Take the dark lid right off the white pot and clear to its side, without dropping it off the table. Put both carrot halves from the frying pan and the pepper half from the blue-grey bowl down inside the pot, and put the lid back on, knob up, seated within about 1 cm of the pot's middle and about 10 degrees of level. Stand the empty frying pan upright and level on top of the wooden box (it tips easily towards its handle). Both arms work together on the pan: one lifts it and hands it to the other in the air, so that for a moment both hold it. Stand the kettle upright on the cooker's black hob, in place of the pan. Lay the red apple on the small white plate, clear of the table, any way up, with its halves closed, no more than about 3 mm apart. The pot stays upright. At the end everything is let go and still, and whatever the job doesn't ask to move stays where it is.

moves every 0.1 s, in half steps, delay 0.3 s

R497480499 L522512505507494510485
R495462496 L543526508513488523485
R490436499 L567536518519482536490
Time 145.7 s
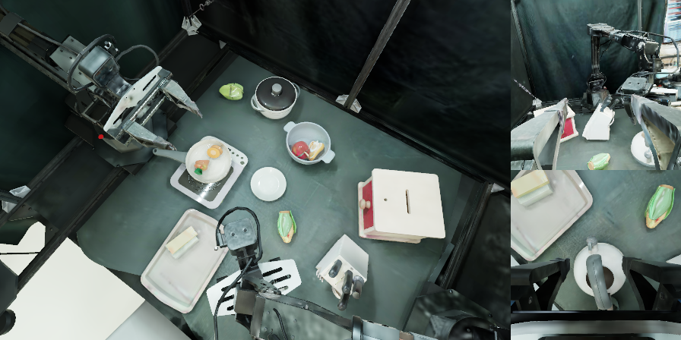C570 R498650247489598519405495470063 L473602306579476443442506418063

R486422500 L580540527521476543500
R506412494498506504483 L583546539523472547500
R527410490495512503483 L576548539523474550500
R562424478491524504490 L570546545520474549500
R587444469487534502500 L564542551520474549500
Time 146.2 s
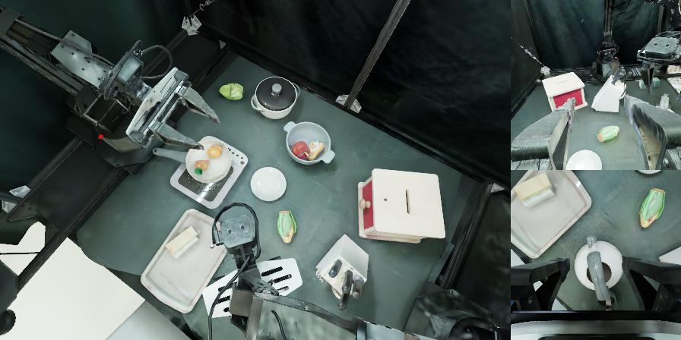C570 R498642247492598518404497471060 L483610308587503450450504414048

R606464464484538498500 L556542557518474550500
R612476463483538497500 L550540558516474550500
R610480464483538497500 L541536562513474549500
R607482463483536497500 L537532564511476550500
R588488471486530497500 L532528567510476551500
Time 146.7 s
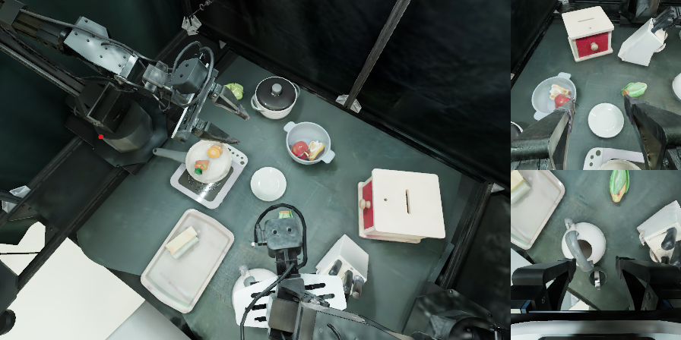C570 R514632240497599510400498492047 L495623318584545470465503406048

R568490477489524498500 L528524568510476551500
R537494488494514499500 L522520570508476552500
R517496493497506499500 L520514571507474551500
R506500498 L519510576503474548500
L520506578501474549500
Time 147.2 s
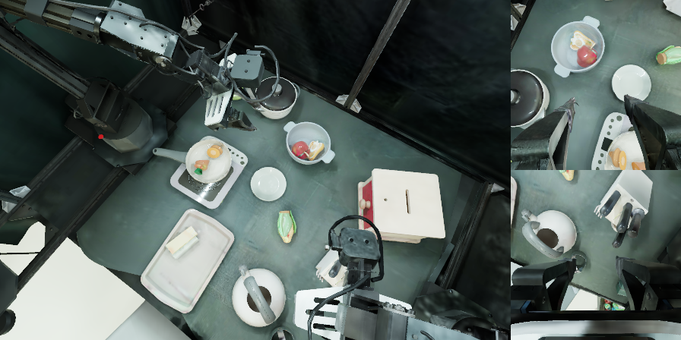C570 R533629234500600500401500514047 L501633331561579490482501402048

L525502586497470550500
L527502592496470548500
L537504605494470542500
L546506611492470536500
L548502600494474520500
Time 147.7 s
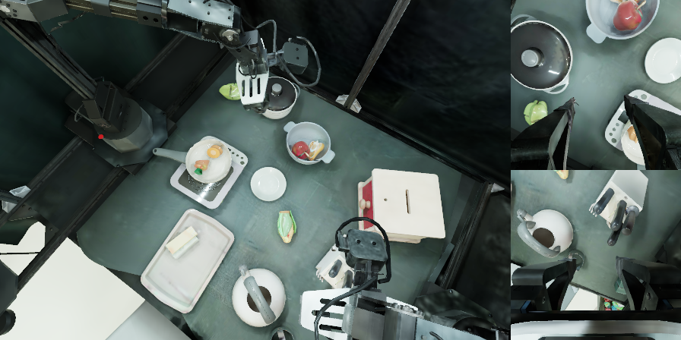C570 R534629233501600500401501515047 L505639347523597500502500400048

L545498587497478509500
L531498551500488500500
L518500527499494496500
L509492511500498493500
L507484507502500492500
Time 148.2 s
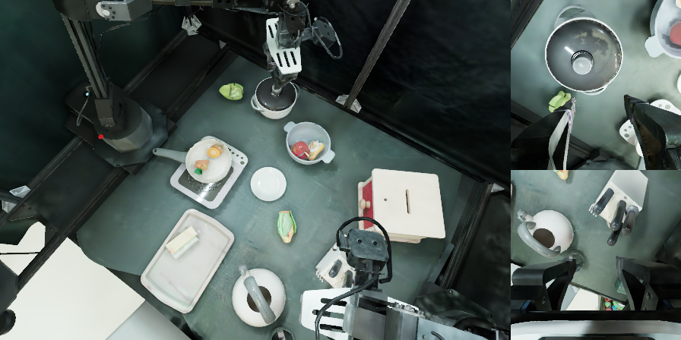C570 R534629233500600500401500516047 L513645366499600498521498402048

L506480506501500494500
L503478505
L503478505501500494500
L503476505502500492500
L503476505502500492500
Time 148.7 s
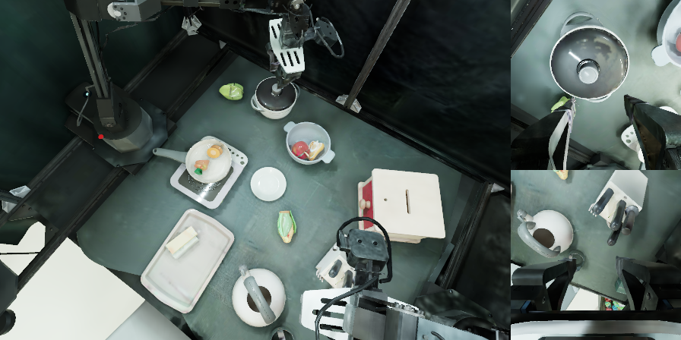C570 R534629233500600500401501516047 L515647368498600497523498403048

L503476505503500493500
L503474505501500494500
L502476503501500494500
L503476505501500494500
L503474505502500492500
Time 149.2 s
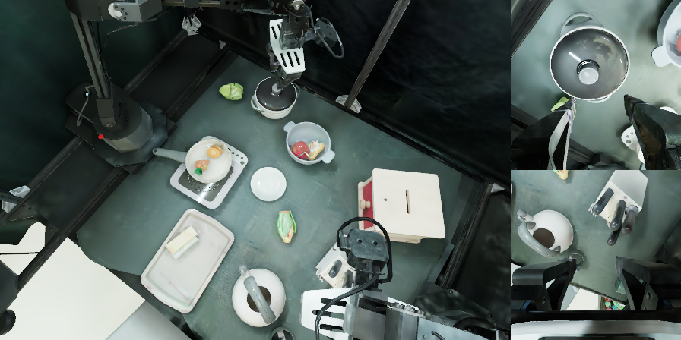C570 R534629233500600500401501516047 L515647368498600498523498403048

L505474504502500492500
L503476505501500494500
L502476503501500494500
L502476503501500494500
L503476505501500494500
L505476504500500493500
